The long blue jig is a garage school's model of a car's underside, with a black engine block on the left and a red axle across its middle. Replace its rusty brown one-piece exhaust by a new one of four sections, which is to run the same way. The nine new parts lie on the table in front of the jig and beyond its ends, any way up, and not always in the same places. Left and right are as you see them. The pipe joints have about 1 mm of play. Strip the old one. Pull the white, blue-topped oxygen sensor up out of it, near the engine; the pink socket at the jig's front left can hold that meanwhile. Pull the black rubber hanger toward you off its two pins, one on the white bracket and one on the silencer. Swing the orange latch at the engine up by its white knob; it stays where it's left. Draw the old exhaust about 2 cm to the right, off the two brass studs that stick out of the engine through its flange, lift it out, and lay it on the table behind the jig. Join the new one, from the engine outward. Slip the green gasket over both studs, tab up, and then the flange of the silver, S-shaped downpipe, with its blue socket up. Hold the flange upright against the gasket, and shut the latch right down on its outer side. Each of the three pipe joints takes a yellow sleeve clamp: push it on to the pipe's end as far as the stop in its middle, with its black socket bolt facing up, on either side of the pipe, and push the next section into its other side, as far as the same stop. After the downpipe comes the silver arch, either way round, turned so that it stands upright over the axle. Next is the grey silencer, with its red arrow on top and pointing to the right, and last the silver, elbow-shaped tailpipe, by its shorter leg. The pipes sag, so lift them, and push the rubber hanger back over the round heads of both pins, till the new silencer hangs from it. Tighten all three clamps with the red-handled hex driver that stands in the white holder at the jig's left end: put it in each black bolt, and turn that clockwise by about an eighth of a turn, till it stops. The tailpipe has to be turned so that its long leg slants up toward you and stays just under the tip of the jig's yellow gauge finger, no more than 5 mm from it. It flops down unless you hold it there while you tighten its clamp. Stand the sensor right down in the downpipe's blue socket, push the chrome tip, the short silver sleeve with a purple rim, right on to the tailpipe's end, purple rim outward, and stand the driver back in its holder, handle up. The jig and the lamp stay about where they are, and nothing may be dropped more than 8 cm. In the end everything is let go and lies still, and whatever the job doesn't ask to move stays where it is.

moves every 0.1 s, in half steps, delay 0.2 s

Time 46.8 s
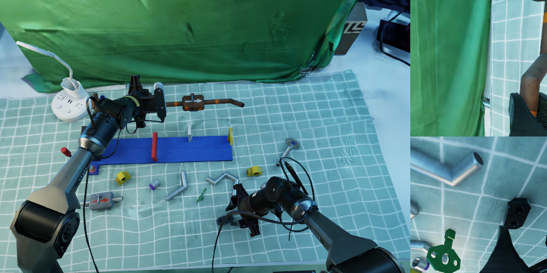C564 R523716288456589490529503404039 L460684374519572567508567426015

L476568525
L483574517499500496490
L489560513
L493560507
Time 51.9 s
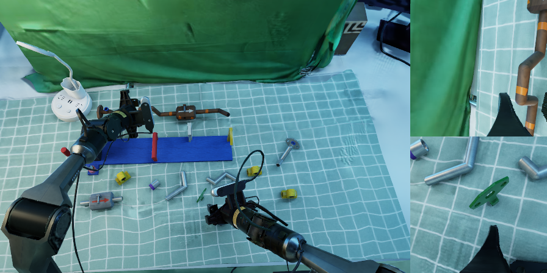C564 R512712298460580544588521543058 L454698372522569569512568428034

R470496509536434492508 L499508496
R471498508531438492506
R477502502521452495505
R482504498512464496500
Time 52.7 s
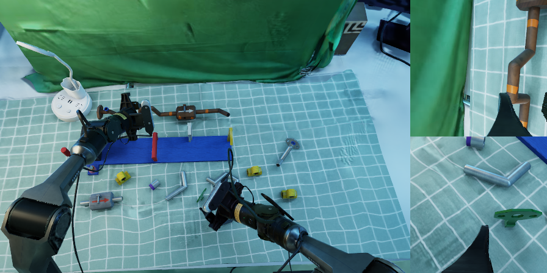C564 R506710301442571540556498583071 L453700370522570567510567426034

R493500500
R492500503
R494500502
R496502501
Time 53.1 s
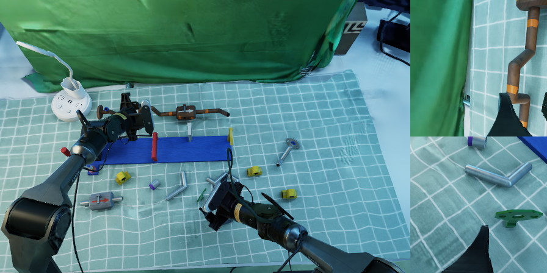C564 R506710301442571540555498583071 L453700370522570567510567426034

hold
hold
hold
hold
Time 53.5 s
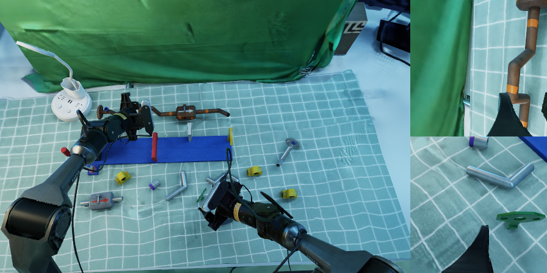C564 R505710301442571539555499584071 L453700370522570567510567426034

R495504503
R491508509500500503500
R485516513
R478522518
R478522518
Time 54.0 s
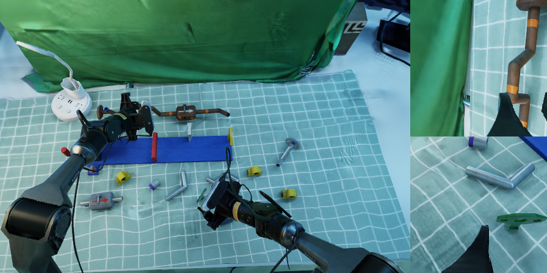C564 R504713302441571539555500584071 L453700370522570567510567426034

R481518514
R483512507
R488508504
R490504500500498503489
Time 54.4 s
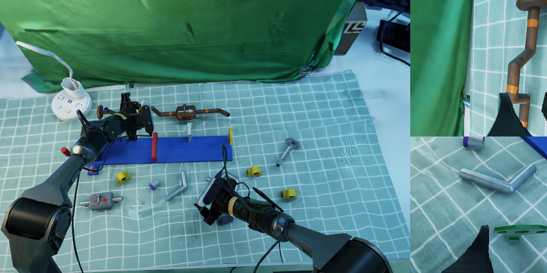C564 R502716305442571539556500583071 L453700370522570567510567426034

R493500497500498503489
R495500496498498501494
R495498496
R497500495
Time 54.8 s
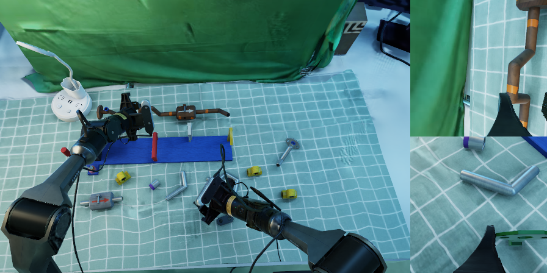C564 R501716305441571539556501583061 L453700370522570567510567426034

R498500497
hold
hold
hold
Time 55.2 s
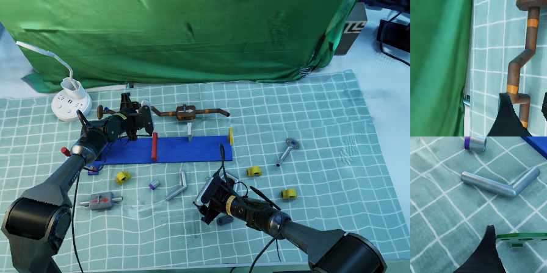C564 R500716305441571538555501583061 L453700370522570567510567426034

hold
hold
R502502499502500499478
R502502499502500499478
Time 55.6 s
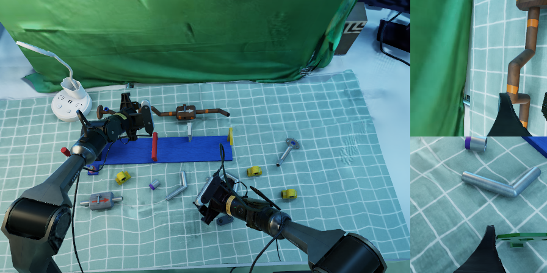C564 R500716305441571538555501583061 L453700370522570567510567426034

R503502500502500499488
R503502500500502500488
R503502498500502500488
R503486498
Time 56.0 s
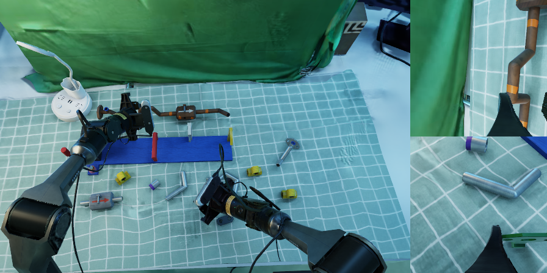C564 R500716305440570539555501584052 L453700370522570567510567426034

R505472497
R503458498
R500450500
R498460504
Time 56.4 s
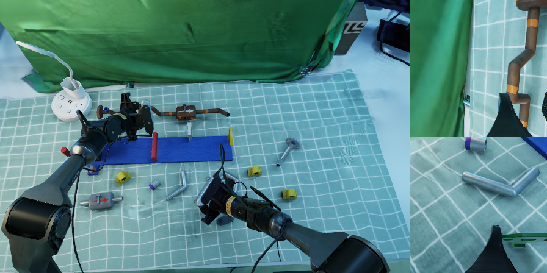C564 R501713305441571538555501583052 L453700370522570567510567426034

R498474504
R499484506
R499486506
R499486506
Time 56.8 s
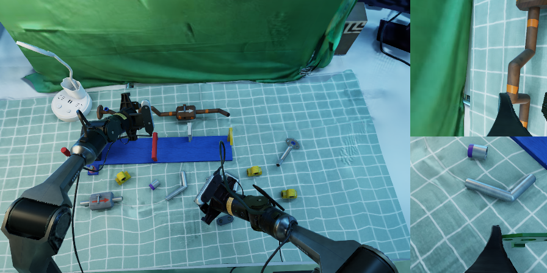C564 R501710304441571538555502583052 L453700370522570567510567426034

R499486506
R499490506
R500494503
hold
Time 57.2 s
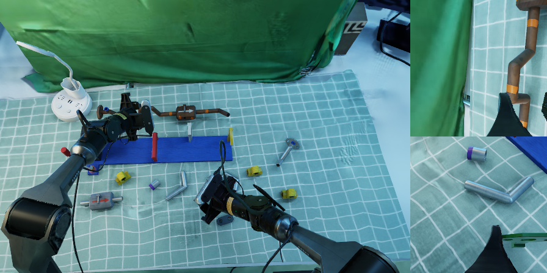C564 R501709305441571539556501583052 L453700370522570567510567426034

hold
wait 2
R502484503496502505490 L505496497497494492500
R506470505495506511490 L511494495495490486500
R512434513490514527490 L518488487489478471500
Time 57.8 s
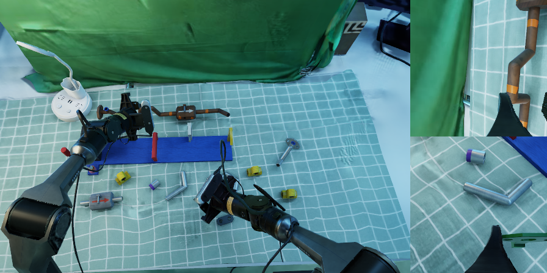C564 R501708305441570539556501583052 L453700370522570567511567426035

R517408520485520540490 L525484480484468457500
R521388536480524554490 L533478471480462445500
R522382548477526561490 L541476468477460440500
R522388565477526561490 L543476467476458439500
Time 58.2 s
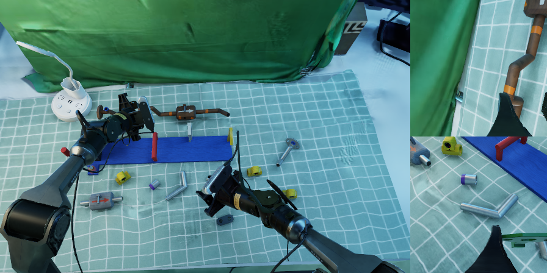C564 R503695310433561543563516576052 L455698369524570567533559426035

R520396576477526561490 L543476467476458439500
R518414583479524557490 L543478467473458438500
R515432586480522551490 L543476467473460438500
R513454579482518543490 L543476467470460438500
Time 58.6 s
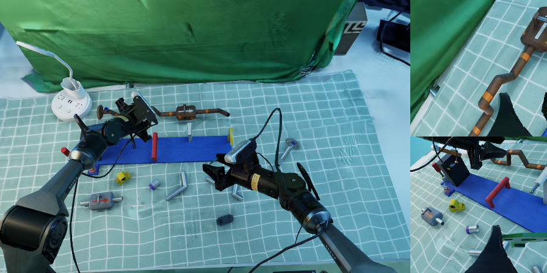C564 R507676322424541550565544562052 L460694364531569565566534433035

R511464571484516536490 L543476467470460438500
R509476557487512529490 L543476467468460439500
R507486547490508524490 L542476465467462440500
R503494532493504517490 L542476465467462440500
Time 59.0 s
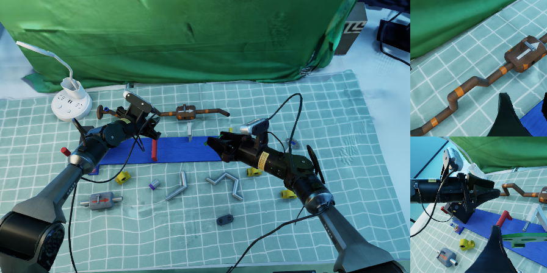C564 R509669335422530555560561552052 L465691360538568563586500449035

R502498523494502512490 L543474464466462438500
R499502513496500508490 L544474466464464440500
R500502507495500506490 L543474467464464440500
R501504504496500505490 L542474465462466441500
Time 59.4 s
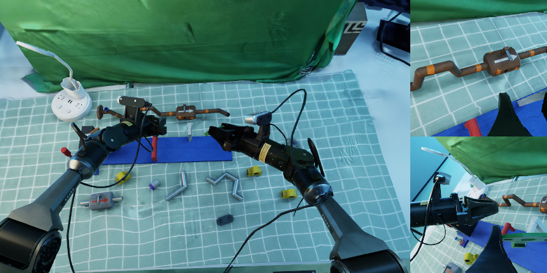C564 R510667339422527557558565549052 L470688356545565561589465472035

R501504504 L543474464461466442500
R500506503 L543474464460468440500
R500506503 L543474464458468442500
R500504503 L542474465458470442500
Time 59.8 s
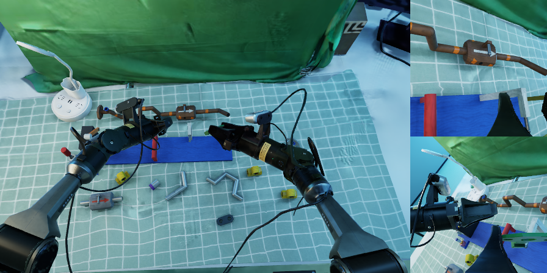C564 R510667339422526557557566548051 L476685351552562559576435501035

L543474464456470443500
L543474464456470443500
L543474464455472444500
L543472464453472445500
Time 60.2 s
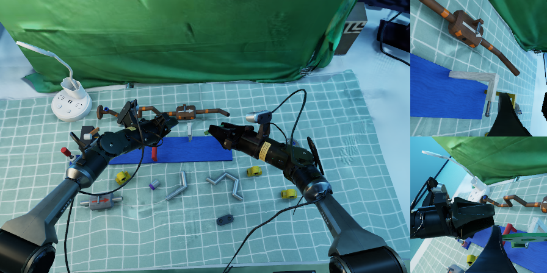C564 R510668339422526556556567548051 L481682347559558556551419530035

L543472464453474445500
L542472462452474446496
L542474462450476445500
L542472462449476446500
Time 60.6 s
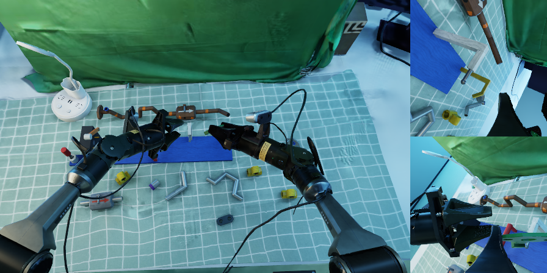C564 R510668339421526556556567548051 L487678342565553554518420556034

L542472462449476446500
L542472462449478446500
L542472462448480449500
L538474468452482453500
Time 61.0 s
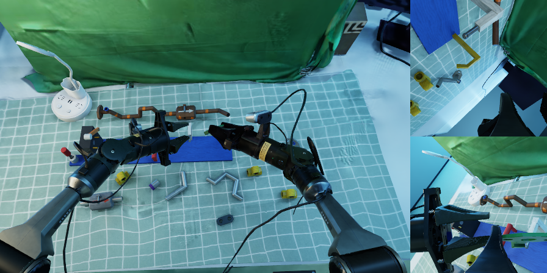C564 R510668339421526556556567548051 L492674338571547552486437576032

L535474467455484458500
L527480473467490467500
L522484476475496476500
L516490484488500487500
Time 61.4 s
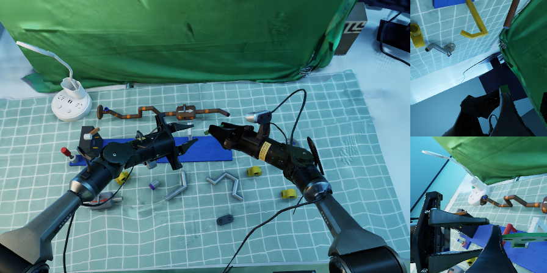C564 R510668339421526556556567548051 L497671334575543550465462585032

L512492486494502492500
L511492487497504495500
L511492487497504495500
L509492489
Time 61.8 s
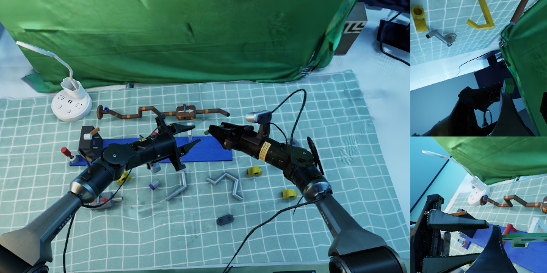C564 R510668339421526556556567548051 L498671333576542550462467586032

L511492487
L509494491
L505494494
L503496498
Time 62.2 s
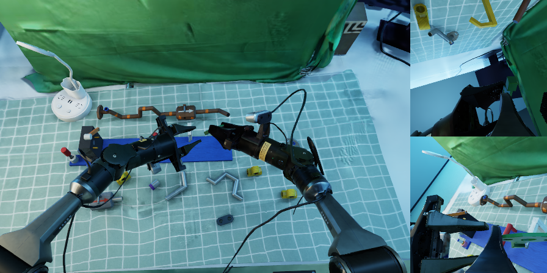C564 R510668339421526556556567548051 L499670332577541548462468587032

hold
hold
hold
hold
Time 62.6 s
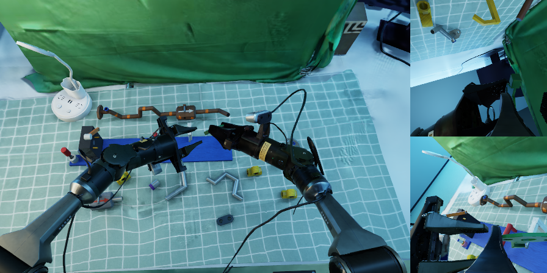C564 R510668339421526556556567548051 L499670332578541548463469587032

L506502505
L513506511
L519512516
L521522522
L518526522
L512522521
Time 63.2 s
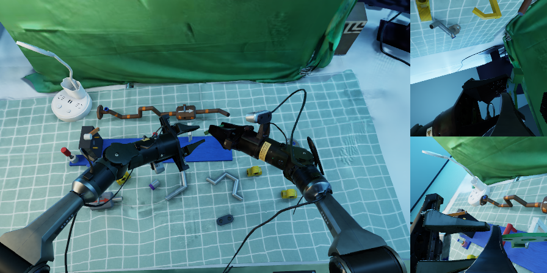C564 R510668339421526556556567548051 L502670333579539547463470588032

L510520517
L508520519
L511520519
L507520517
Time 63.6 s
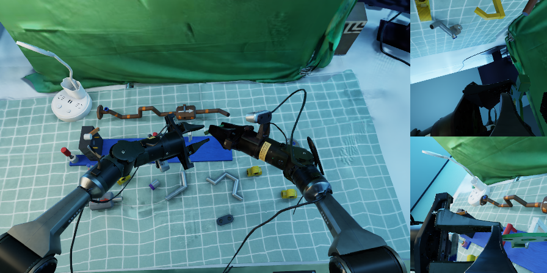C564 R510668339421526556556567548051 L504671334579540546463471588032

L506518515
L505518514
L502516513501496502487
L501514512501496502487
